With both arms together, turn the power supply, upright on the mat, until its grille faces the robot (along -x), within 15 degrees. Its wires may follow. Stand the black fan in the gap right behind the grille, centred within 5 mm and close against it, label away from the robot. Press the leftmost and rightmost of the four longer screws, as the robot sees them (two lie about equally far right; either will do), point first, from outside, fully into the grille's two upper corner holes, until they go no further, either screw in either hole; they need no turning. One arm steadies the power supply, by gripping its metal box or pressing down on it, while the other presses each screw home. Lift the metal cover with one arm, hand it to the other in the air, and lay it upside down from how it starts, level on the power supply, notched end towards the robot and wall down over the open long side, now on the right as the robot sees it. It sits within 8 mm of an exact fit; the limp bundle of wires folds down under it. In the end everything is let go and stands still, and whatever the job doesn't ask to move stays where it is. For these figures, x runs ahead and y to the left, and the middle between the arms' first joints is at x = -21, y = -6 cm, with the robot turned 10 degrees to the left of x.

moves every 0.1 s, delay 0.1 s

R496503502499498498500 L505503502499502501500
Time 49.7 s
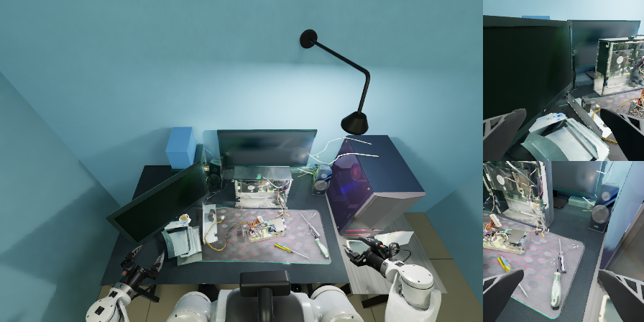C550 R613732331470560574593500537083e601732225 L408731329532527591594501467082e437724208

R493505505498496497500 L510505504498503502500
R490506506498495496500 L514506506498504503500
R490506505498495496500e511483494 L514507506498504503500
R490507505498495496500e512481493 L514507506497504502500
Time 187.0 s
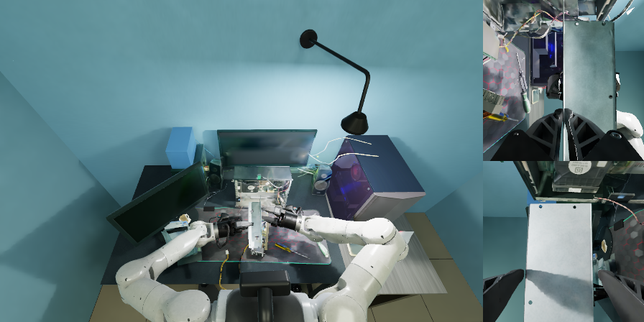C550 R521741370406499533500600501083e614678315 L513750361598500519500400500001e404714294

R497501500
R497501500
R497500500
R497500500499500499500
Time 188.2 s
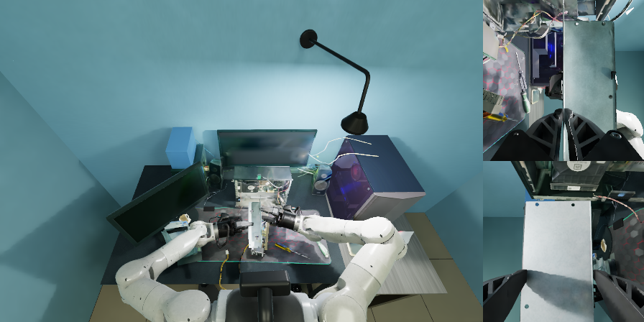C550 R520741371406500533501600500071e613678315 L513750361598500519500400500001e404714294

hold
L500500500500500500529
L500500500500500500529
L500500500500500500521
R501500502
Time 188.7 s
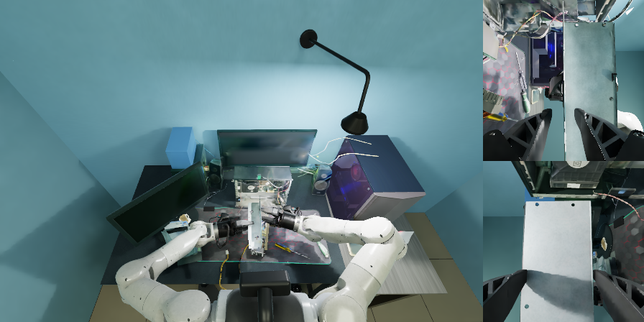C550 R520741370405500532500600499071e613678315 L513750361598500519500400500029e404714294

R501500502
R501500502
hold
L494500499
L488500498
L485501497
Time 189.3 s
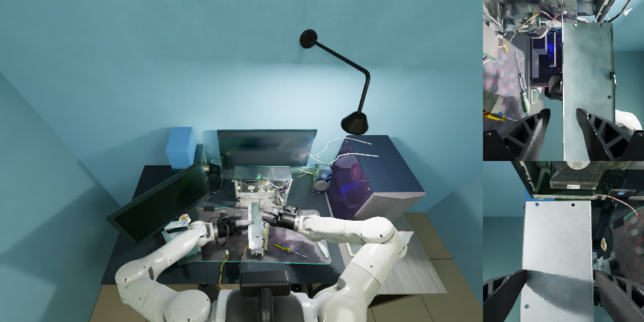C550 R520741370405500532500600500071e613678315 L511749360598500519500400499029e403714293

L485501497
L485501496
L485502496
L485501496
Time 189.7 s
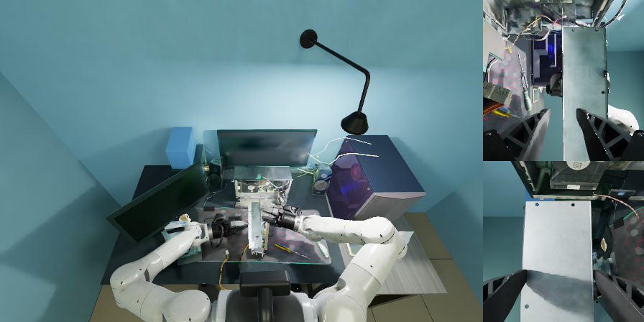C550 R520741370405500532500600500071e613678315 L505749359598500519500400499029e401712291

L488501498
R501502501500501494490 L491501498
R502505502500501487490 L492500498
R503503501499501485490 L492500498
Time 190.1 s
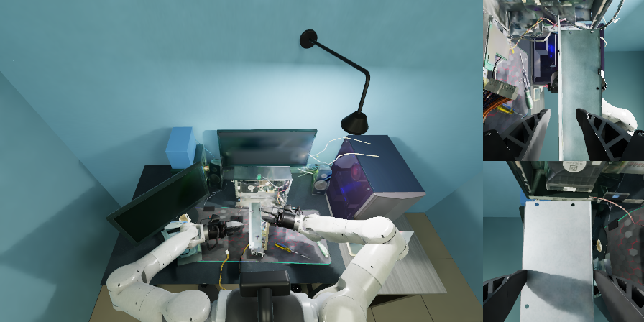C550 R520743371406510533510600499071e613675314 L501749358598500519500400500029e400710289

R503502501499502485490 L492500498
R502502501499502486490 L492500498
R502502501499501486490e509491487 L492500498
R502503500499501485490e510494487 L492500498
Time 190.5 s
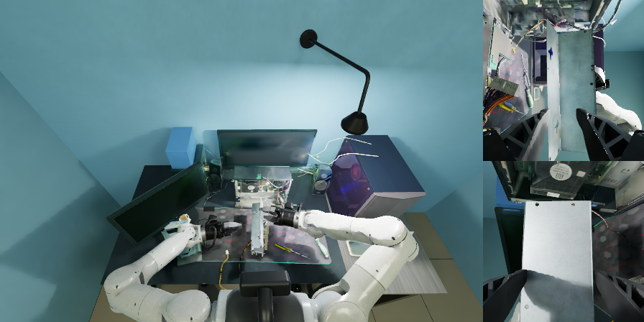C550 R522745372412531536532595496071e614667311 L498749358598500519500400499029e399709287

R501500501500501486490 L492500498
R500501501500501486490 L492500498
R501503501499501485490 L491499498
R501504500499501485490e502495495 L491500499
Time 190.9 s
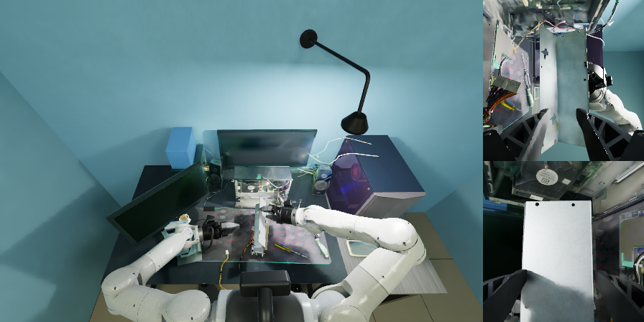C550 R523747373422550537551586493071e615663308 L495749357598500519500400500029e398708286

R501504500499501486490e504500496 L492500499
R500502500499501488490 L492500498
R500504500499500487490 L492499498
R500504501500500486490 L492500498
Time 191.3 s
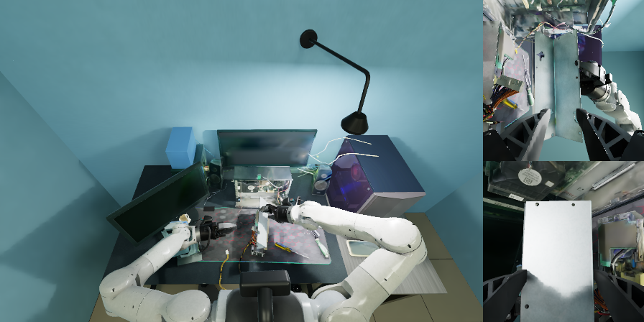C550 R525749373434566537567573489071e614661308 L492748357598500519500400500029e398707285

R500504500500501486490e497502504 L492500498
R500505500499500486490e499507506 L491500498
R499506500498500487490 L492499498
R500509501498500484490 L492500499
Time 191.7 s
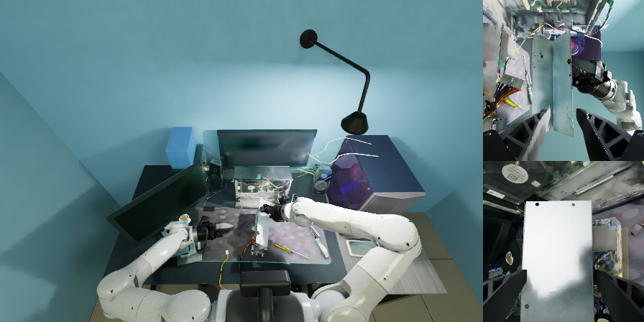C550 R526752374450579536581558487071e610659311 L489748356598500519500400500029e397706284

R501510502499501482490 L492500498
R500508502499500484490e485506515 L492500498
R499508501499500486490e491513514 L493500499
R498507500499500491490 L494500499
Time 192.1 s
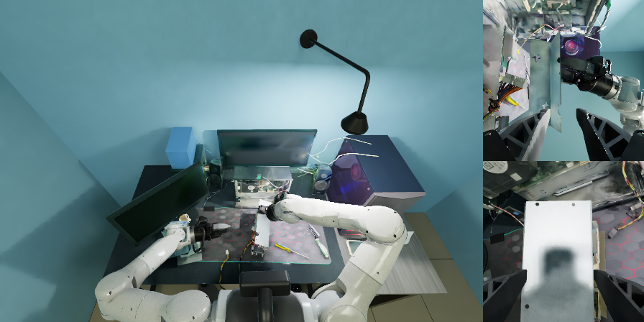C550 R527756375470589534592536484071e603657317 L486748356598500519500400499029e396705283

R497507500499499492490 L495500499
R500507501498500491490e492511511 L495500499
R500507501499500492490e495516511 L495500499
R498506500499500494490 L496500499
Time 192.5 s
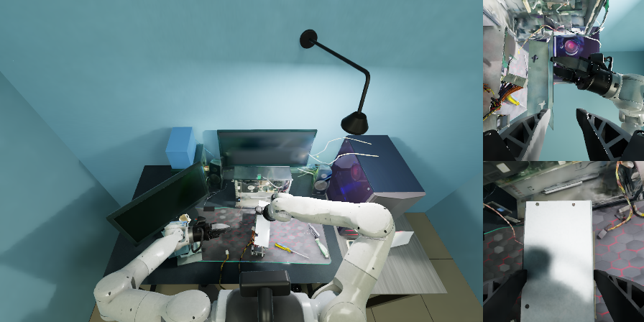C550 R527758375481593532595525484071e599661321 L484748355598500519500400499029e396705282

R499506500499500494490 L496500499
R499505500499500494490e496514508 L496500499
R501505500499500494490e500519507 L496500499
R498505499499500496490 L497500499
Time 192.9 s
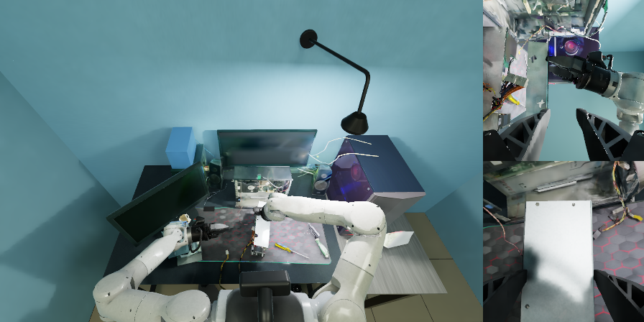C550 R527760375490595531597516484071e596665324 L483747355598500519500400499029e396704282

R499504500499499496490 L497500499
R499504500499499496490e497512505 L497500499
R500503500499500497490e501514504 L498501499
R499504498499500498490 L498501499
